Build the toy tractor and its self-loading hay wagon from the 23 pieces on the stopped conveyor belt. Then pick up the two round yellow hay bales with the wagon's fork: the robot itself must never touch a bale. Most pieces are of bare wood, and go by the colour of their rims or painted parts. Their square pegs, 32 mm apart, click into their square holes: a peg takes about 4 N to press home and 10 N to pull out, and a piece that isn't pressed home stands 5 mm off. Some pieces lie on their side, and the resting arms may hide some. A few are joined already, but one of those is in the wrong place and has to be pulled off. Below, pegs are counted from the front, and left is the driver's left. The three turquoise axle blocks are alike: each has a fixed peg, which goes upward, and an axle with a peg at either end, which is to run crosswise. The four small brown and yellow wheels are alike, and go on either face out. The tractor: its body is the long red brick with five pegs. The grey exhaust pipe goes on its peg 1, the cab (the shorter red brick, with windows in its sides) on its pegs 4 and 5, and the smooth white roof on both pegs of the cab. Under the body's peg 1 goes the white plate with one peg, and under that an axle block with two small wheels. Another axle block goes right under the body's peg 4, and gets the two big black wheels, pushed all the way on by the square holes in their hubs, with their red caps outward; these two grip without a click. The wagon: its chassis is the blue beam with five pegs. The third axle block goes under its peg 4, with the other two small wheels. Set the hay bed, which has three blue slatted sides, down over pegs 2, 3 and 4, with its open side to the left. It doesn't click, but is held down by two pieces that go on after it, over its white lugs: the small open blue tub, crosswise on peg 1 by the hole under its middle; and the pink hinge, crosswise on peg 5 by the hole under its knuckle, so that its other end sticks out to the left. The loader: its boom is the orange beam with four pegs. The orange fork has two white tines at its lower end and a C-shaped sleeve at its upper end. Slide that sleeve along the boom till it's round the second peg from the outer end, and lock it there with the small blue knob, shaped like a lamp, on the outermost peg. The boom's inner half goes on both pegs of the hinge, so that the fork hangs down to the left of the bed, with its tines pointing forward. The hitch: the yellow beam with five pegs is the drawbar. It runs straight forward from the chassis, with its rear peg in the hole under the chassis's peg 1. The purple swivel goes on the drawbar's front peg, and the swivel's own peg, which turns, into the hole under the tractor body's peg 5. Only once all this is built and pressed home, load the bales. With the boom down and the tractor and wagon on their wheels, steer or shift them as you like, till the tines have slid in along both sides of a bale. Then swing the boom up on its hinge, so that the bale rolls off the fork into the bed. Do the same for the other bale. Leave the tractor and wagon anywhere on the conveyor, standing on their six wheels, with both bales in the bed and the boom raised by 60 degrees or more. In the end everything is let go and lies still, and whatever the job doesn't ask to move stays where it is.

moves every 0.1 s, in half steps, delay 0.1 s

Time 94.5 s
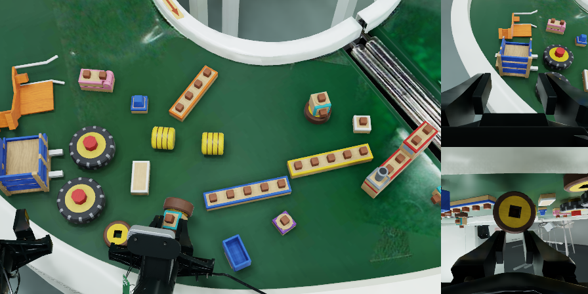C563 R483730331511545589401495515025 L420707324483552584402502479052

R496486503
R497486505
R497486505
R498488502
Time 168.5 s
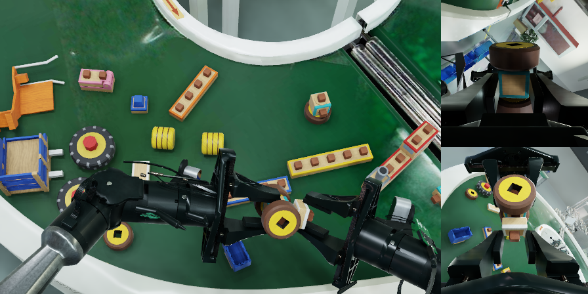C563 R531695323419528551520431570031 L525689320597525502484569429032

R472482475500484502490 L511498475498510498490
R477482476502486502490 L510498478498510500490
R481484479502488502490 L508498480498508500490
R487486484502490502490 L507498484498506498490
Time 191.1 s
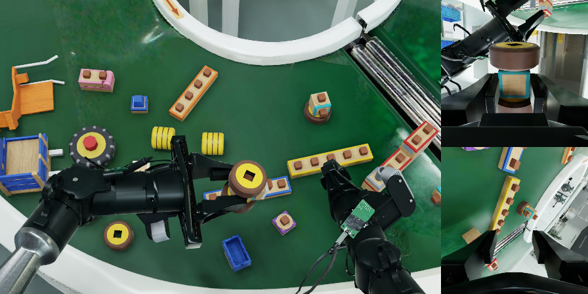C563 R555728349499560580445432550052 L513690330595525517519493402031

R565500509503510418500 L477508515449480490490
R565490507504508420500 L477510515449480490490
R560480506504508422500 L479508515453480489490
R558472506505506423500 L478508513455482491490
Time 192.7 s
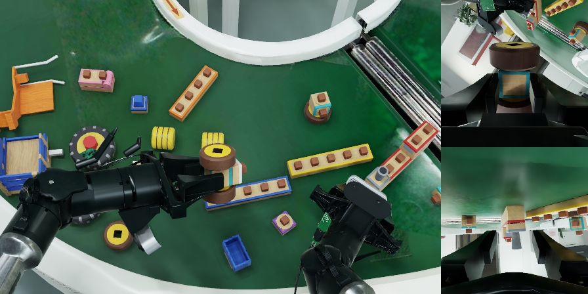C563 R570737346548550572419494559052 L504691336593526528537444426031

R504468511510498490500 L502504498
R502478508505498495500 L502504500
R499486504
R500492502
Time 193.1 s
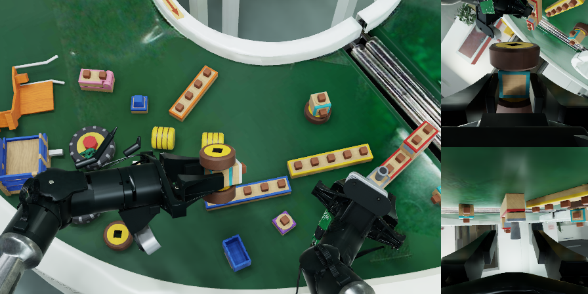C563 R571733348550544574418495558052 L504691336593526528538443427031

hold
hold
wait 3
R514508518
R530514535496502501500
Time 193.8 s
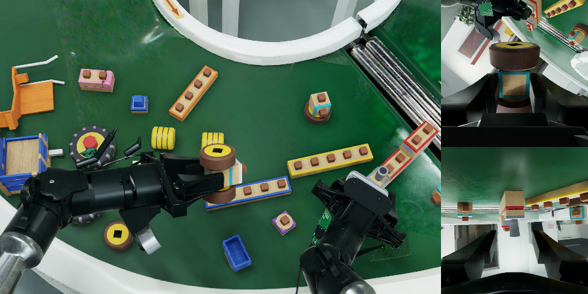C563 R571732348550544575418495558052 L504692336593526527538442427031

R534524546494502501500
R530536547490498500500
R520548537490496500500
R512554526488496500500
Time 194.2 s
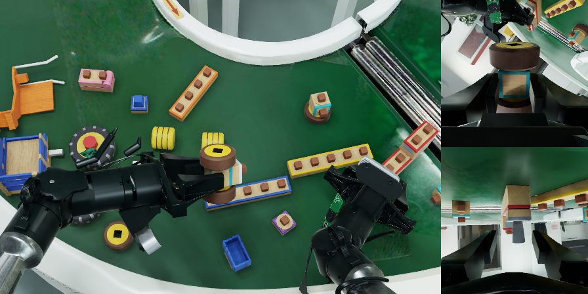C563 R578734354552545573420496560052 L504692336593526527538442427031

R506554517490496502500
R503550514490498502500
R498542509492496502500
R493534504494496501500
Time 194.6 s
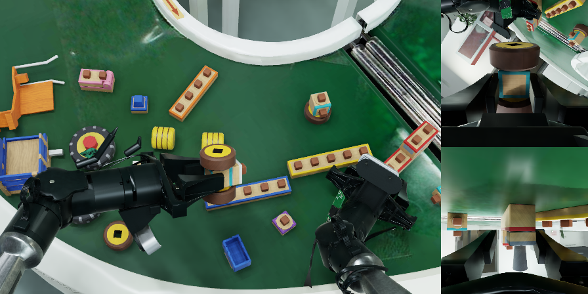C563 R580742357552548571419501559052 L504692336593526527537442427031

R490522502496496503500
R492516500
R494514499499498504460
R494512499499500504460
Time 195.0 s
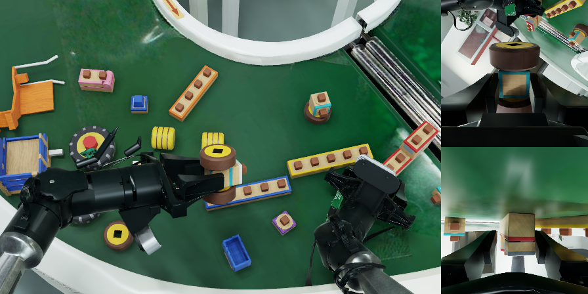C563 R580744358552548571418503558045 L504692336593526527537442427031

R493512497497500505464
R495514497497500505470
R495512497497500505470
R495512497497500505470
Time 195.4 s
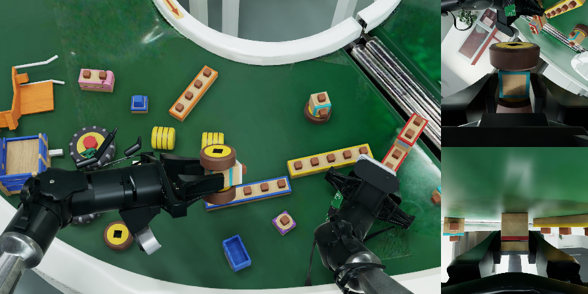C563 R579743358551548571418502558031 L504692336593526527537442427031

R498490498501500506490
R502468500505500505490
R500458500507500505490
R500448500509500502490
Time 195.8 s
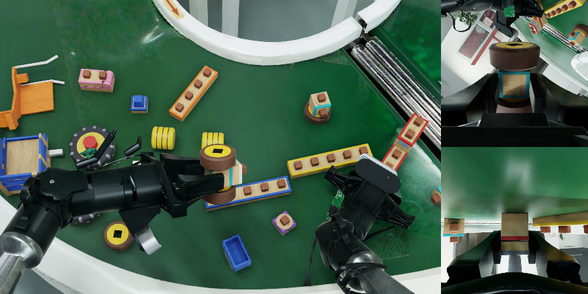C563 R579743358550549571419499558031 L504692336593526527537442427031

R504452499507500496490
R504460497505500495490
R504468497505500495490
R504472497505500495490
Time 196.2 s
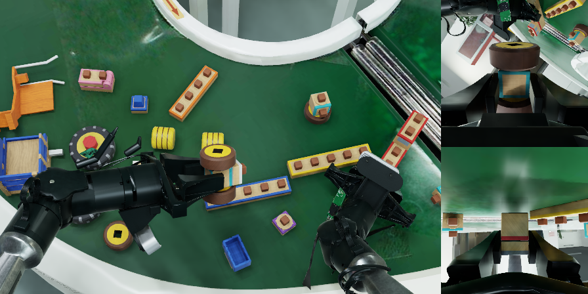C563 R578740358549550572418498558031 L504692336593526527537442427031

R504474499505500495490
R506474499505500495490
R506472501505502495490
R506472501505502495490
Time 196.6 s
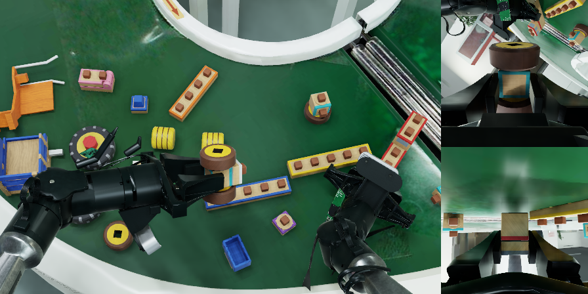C563 R578740357549550572418498557031 L504692336593526527537442427031

R506474501505502495490
R506480501
R504488501
R500494502
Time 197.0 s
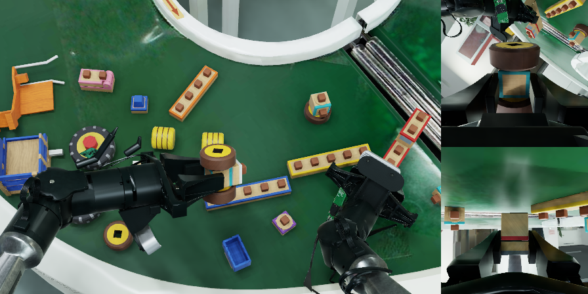C563 R579737357550548572418498558031 L504692336593526527537442427031

hold
hold
hold
R486486511509496512490
R473476520515494525490
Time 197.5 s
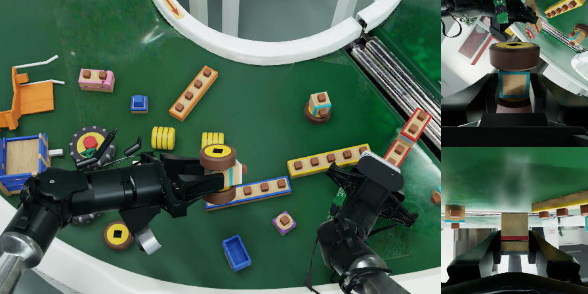C563 R579737357550547572418498558031 L504692336593526527537442427031

R459464529523492540490
R450458533525490550490
R440452535524486556490 L498500502
R432448537523484563490 L499498506502500500490
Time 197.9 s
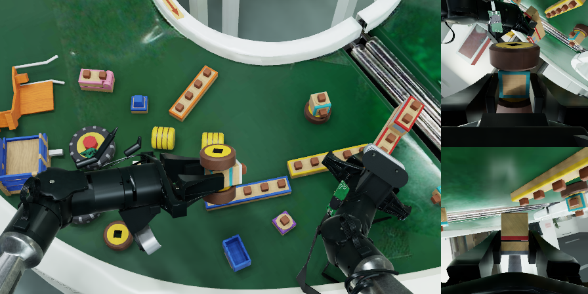C563 R573731361539547579419476554031 L504692336593526527537442427031

R424444536520480567490 L502498508
R419442533518478570490 L502496510
R412440528513476571490 L502496510504500501490
R407440525509472572490 L500496510
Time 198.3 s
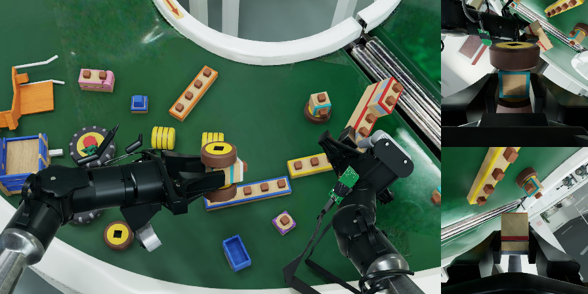C563 R562722367516546587429444543031 L505691337593526527537443427031

R404440518504468571490 L500498508506500501490
R400440512498466572490 L500498510
R398442503492462569490 L500496510
R395440497490458569490 L500494512
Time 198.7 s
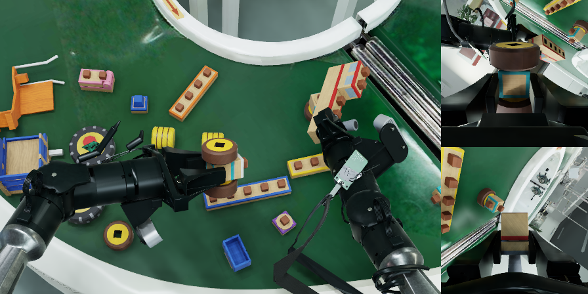C563 R548714371488545589448421533031 L505691338593526527537444426031

R397442485484456569490 L500494510504500501490
R397444476479452566490 L502496510
R401452465472450563490 L502496508506500501490
R405458456470450561490 L500496508
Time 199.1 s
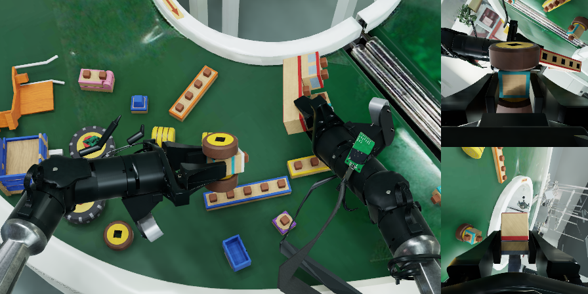C563 R535706370457542580468410530031 L505691340593526527537445425031

R413460446465452560490 L500496508
R422456440465452558490 L500494510
R432454438466458552490 L500494510506500501490
R443454440469462547490 L500494510
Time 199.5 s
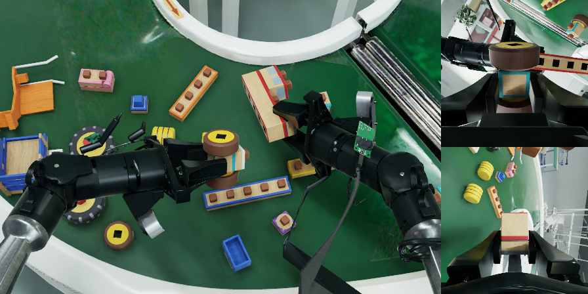C563 R525703365433542561480410540031 L505691341593526528537446425031

R452454445472468543490 L500494508
R459456451476472540490 L500494508
R468456464483480534490 L499494504
R474458473490486531490 L500496502
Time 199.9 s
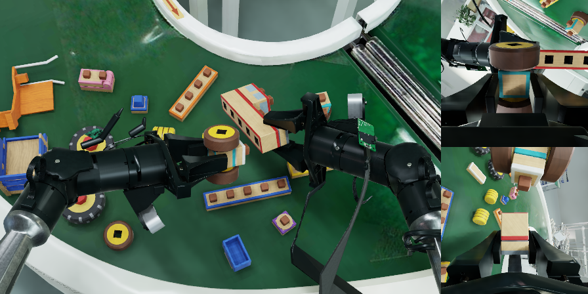C563 R521702359422542548484414549031 L506690343593525528537447424031

R475458479492490528490 L500496500
R478458480494490528490 L500496500
R478456480494490528490 L498496498
R478458480494490528490 L498496498
